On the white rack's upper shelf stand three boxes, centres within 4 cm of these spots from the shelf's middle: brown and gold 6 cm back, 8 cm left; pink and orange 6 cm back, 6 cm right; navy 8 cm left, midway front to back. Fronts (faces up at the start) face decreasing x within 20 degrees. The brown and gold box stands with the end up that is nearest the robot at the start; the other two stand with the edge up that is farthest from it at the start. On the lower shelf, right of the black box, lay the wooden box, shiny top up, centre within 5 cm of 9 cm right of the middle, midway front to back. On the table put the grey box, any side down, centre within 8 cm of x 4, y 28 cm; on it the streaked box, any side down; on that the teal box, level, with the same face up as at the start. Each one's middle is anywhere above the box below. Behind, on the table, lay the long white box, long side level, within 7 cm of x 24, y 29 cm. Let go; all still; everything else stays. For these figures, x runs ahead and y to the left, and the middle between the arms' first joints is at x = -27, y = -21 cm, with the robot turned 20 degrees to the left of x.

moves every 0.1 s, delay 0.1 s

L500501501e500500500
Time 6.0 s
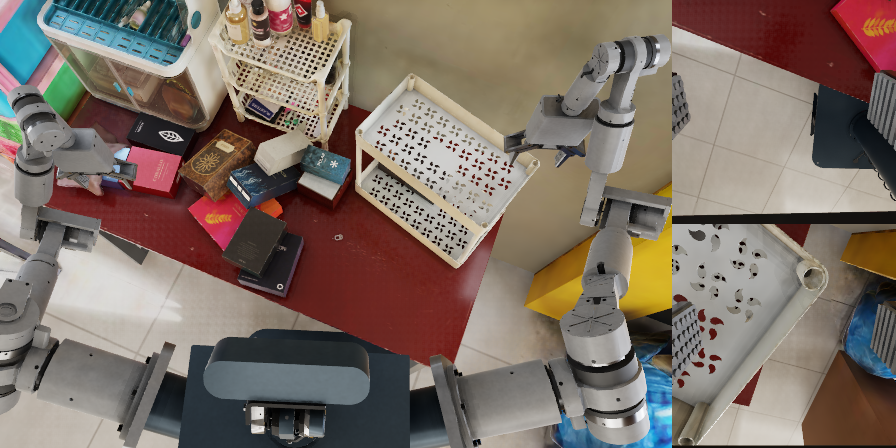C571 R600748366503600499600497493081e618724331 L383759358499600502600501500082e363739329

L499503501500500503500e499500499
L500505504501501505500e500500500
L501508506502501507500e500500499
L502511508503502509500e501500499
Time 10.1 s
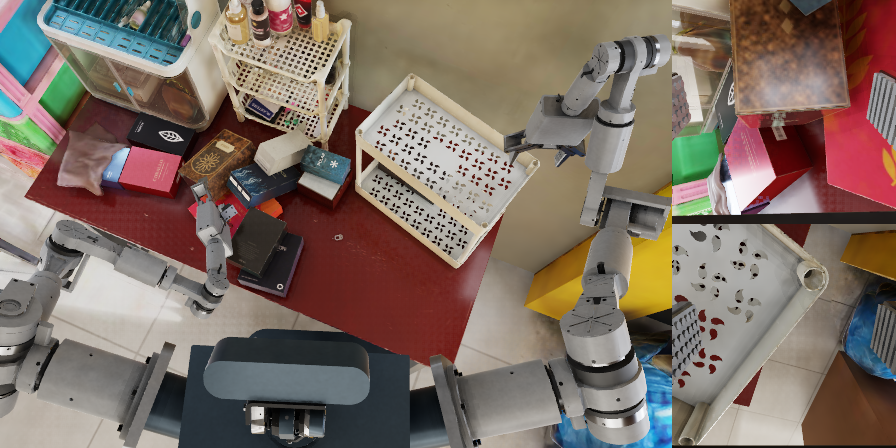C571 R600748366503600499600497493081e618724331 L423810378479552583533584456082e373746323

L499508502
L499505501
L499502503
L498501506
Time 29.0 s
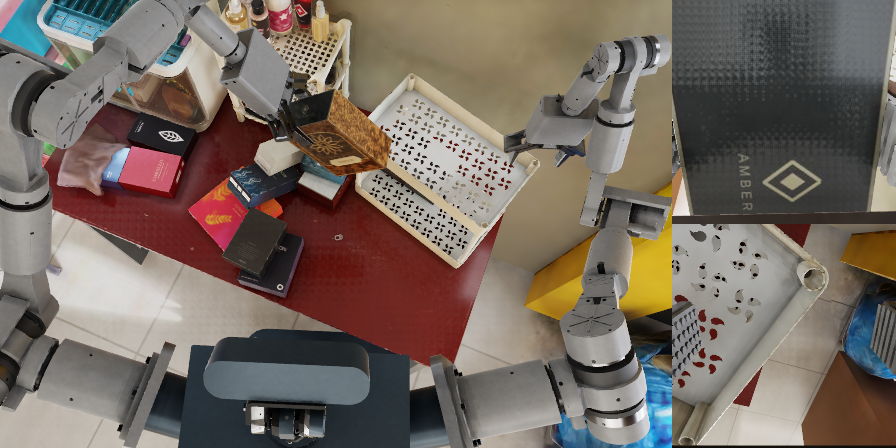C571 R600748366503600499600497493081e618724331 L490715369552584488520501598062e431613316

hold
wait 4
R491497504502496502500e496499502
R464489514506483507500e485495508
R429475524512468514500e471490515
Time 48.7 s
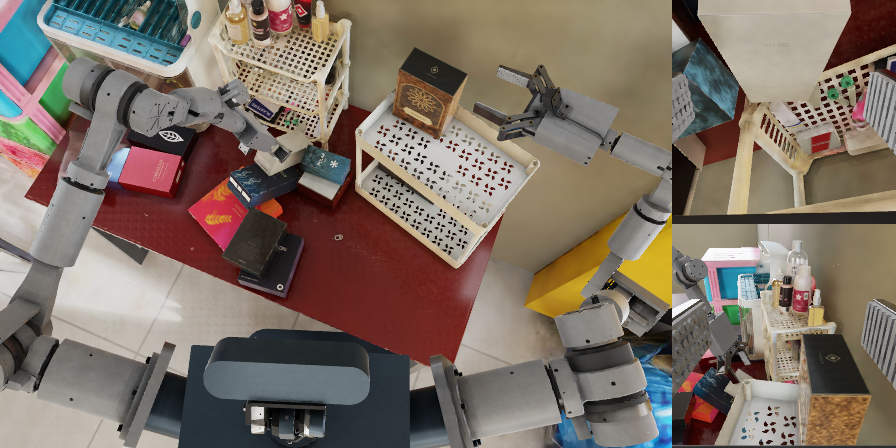C571 R562696377417513554554497584074e627750301 L464799405530591528433499574080e433661345

L499511499
L500510498
L500509499
L500509500
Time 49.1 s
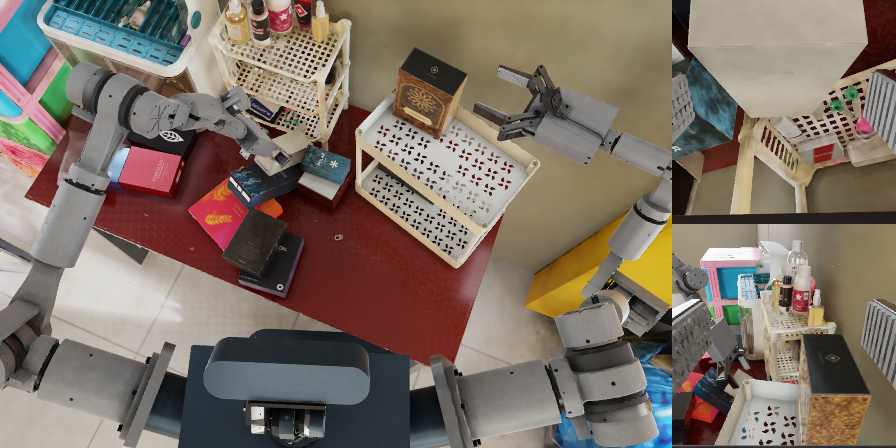C571 R562696377417513554554497584074e627750301 L464804404530591529433498574080e432664346

L499508500
L499507499
L500507499
L500506500
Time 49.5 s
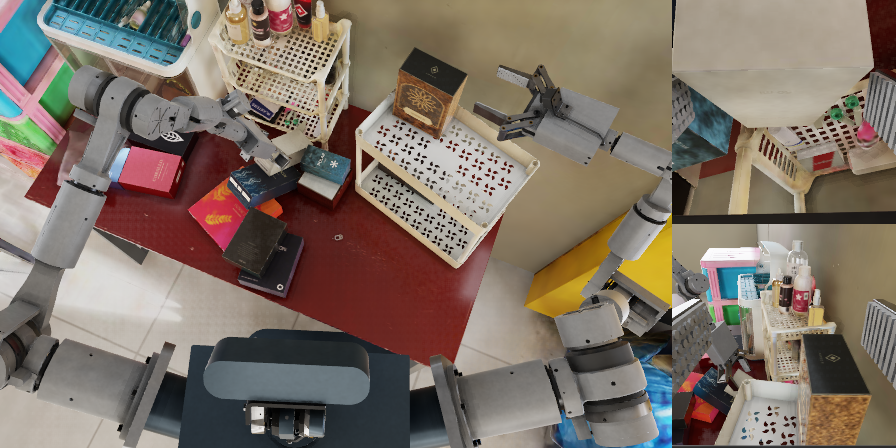C571 R562696377417513554554497584074e627750301 L464807405530591529433498574080e431667347

L500505500
L500504500
L500504500
L500504500
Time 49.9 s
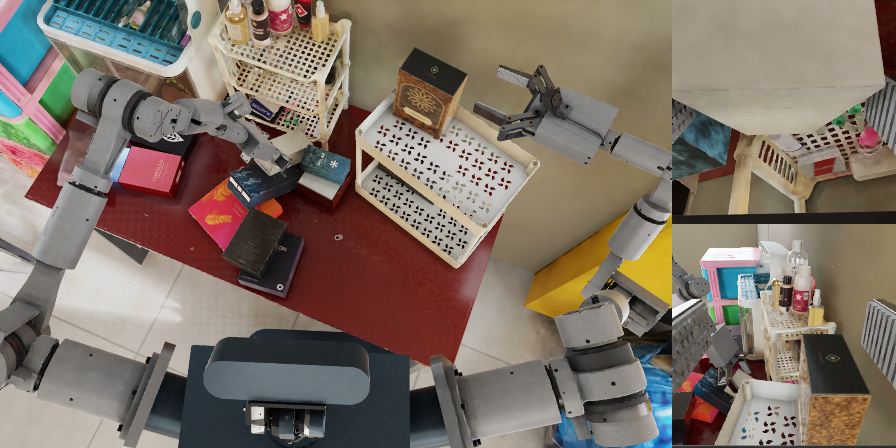C571 R562696377417513554554497584074e627750301 L464809405530591529433498574080e431669347

L500504499
L500503499
L499503500
L499503500
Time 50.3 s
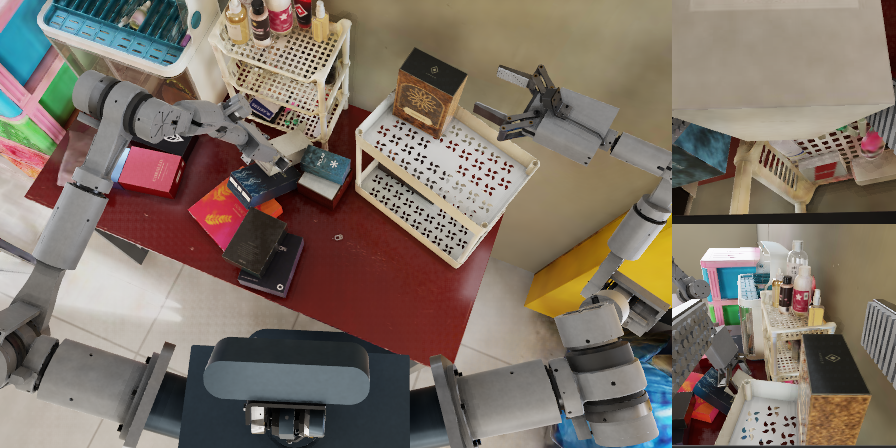C571 R562696377417513554554497584074e627750301 L464810404530591529433498574080e431670347

L500502500
L500502500
L500502500
L500503500
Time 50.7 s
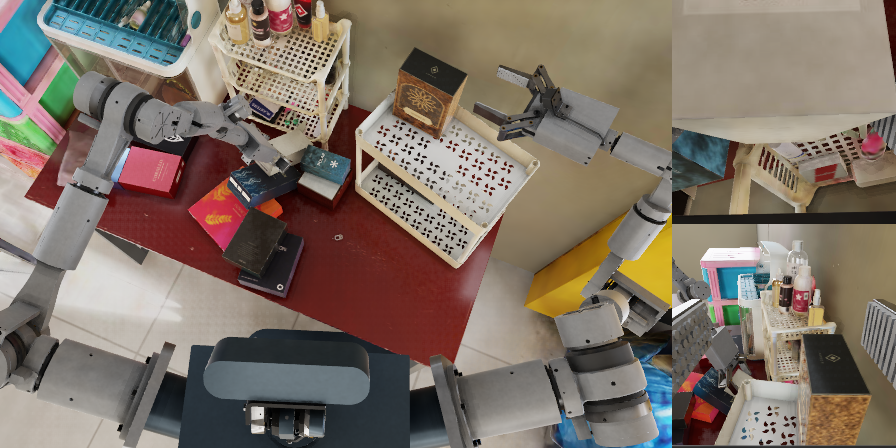C571 R562696377417513554554497584074e627750301 L464811405530591529433498574080e431671347

L500503500
L500503499
L500502499
L500502500
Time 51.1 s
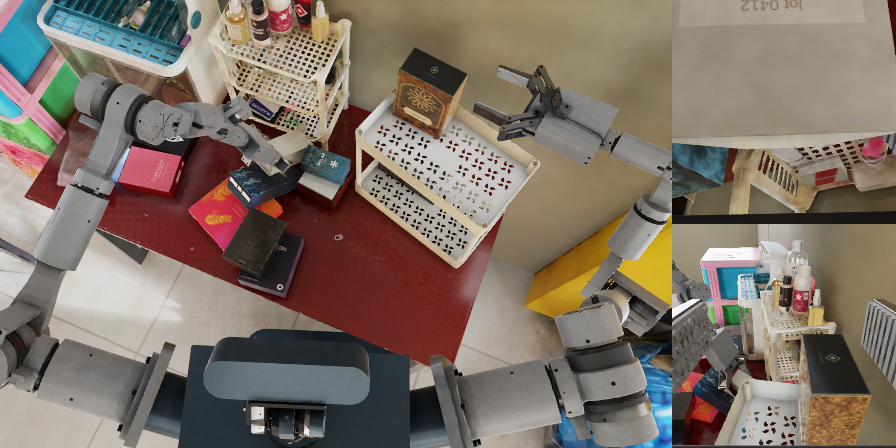C571 R562696377417513554554497584074e627750301 L463812404530591529433498574080e431672348

hold
hold
hold
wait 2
L500501500500500500460
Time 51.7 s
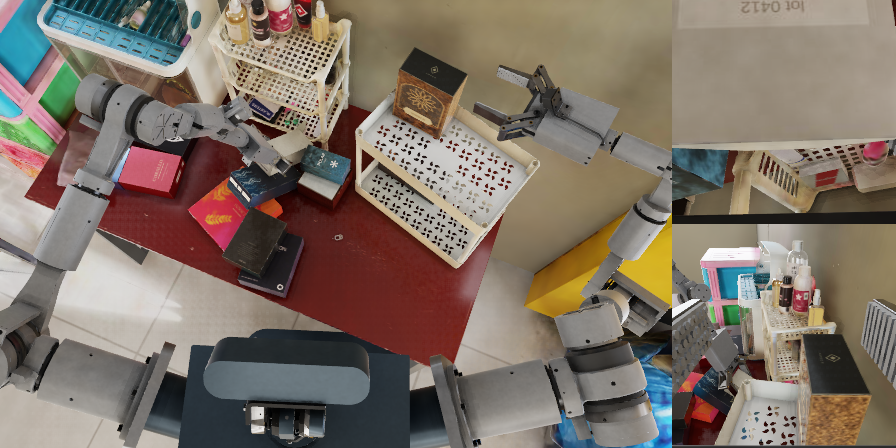C571 R562696377417513554554497584074e627750301 L464813404530591529433498574080e431673348

L500500500500500500460
L500500500500500500460
L500501500500500500460
L500500500500500500460
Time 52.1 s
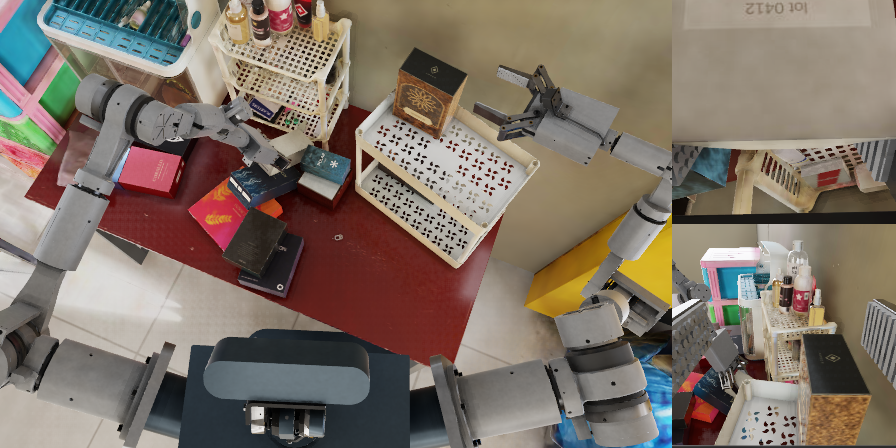C571 R562696377417513554554497584074e627750301 L464813404530591529433499574055e430672348

L499500500500500500460
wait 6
L488483493
L475465486
L475465487500497495490
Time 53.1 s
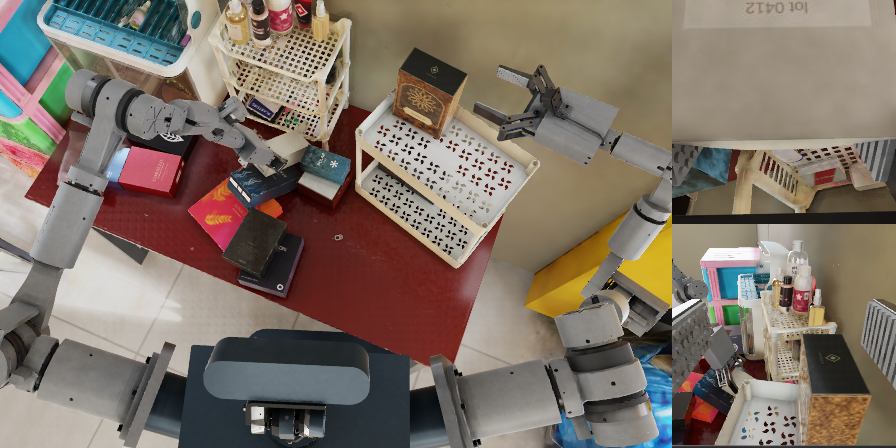C571 R562696377417513554554497584074e627750301 L459809402529591529433498574055e424669349

L481469490501494490490
L483478489500492486490
L487482490499491484490
L485483492500490483490
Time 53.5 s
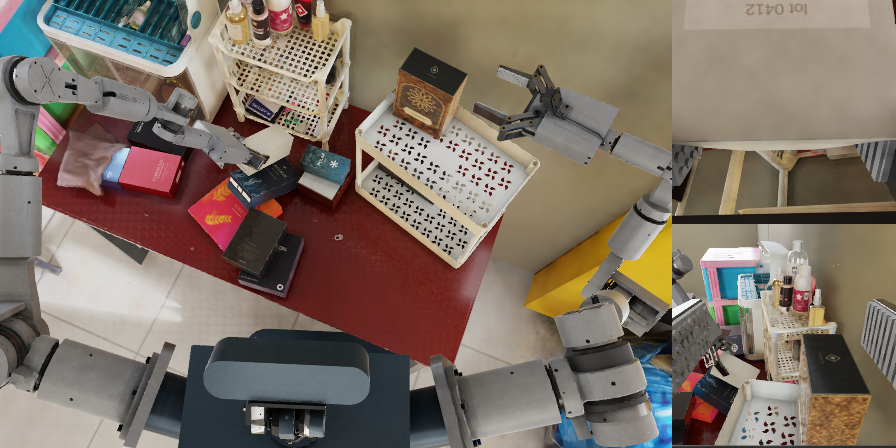C571 R562696377417513554554498584074e627750301 L451797398540586532428508569055e390662354

L485485490500491483490e403542478
L485482492500490482490
L482487490500490484490
L483484492500491484490
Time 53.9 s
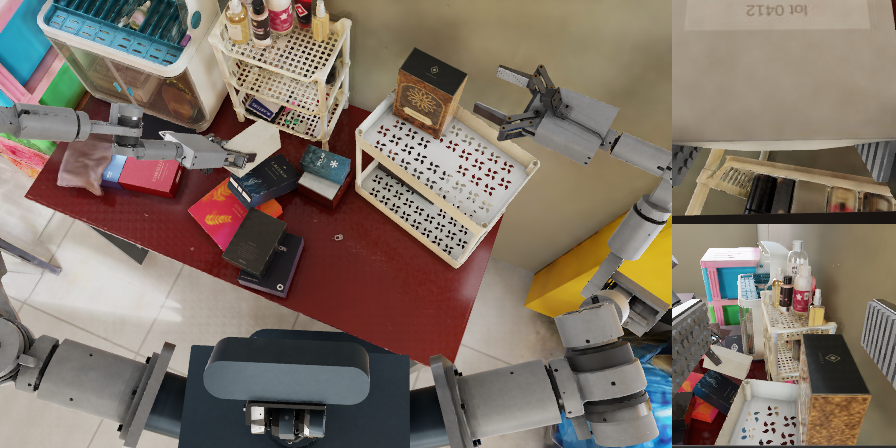C571 R562696377417513554554498584074e627750301 L445790395555574539424526559055e351678346

L483484491500491483490
L483484491501490483490
L483484491500490484490
L481490488498491485490e469536451
